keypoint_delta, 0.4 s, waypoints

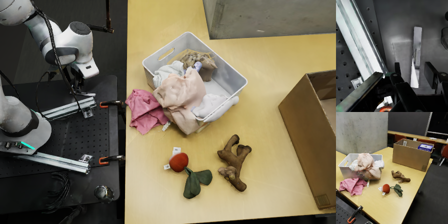R -402 959 614, -29 95 -9, 8 11 99, 40. Camera 1041, 0 89 45, 100 0 0

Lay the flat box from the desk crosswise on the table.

R492503515494499506498498506
